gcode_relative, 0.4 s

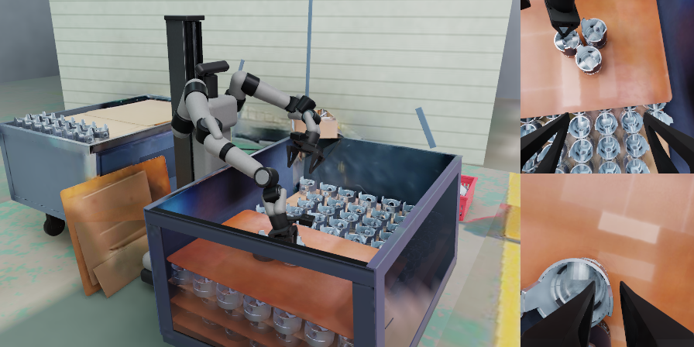R 579 -350 138, 38 6 -92, 23 -97 3, 30. L 462 -92 322, -7 -54 -84, -100 9 3, 89. Camera 1200 -1469 866, -52 78 -34, 83 55 0

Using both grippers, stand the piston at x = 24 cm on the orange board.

T1 G91 G1 X-1.7 Y-0.5 Z33.0 A0.1 B0.1 C0.0 S31.2
T2 G91 G1 X0.2 Y0.1 Z0.0 A0.0 B0.0 C0.0 S90.0
